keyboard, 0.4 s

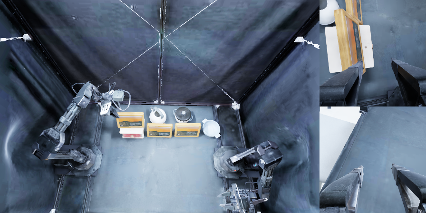R 366 1128 -15, -92 37 -11, -20 -23 95, 39. L -202 904 412, 50 85 -20, -7 -19 -98, 40. Camera 1235, 2 89 45, 100 -2 0

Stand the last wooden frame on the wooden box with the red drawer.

L> d1 f1 w2
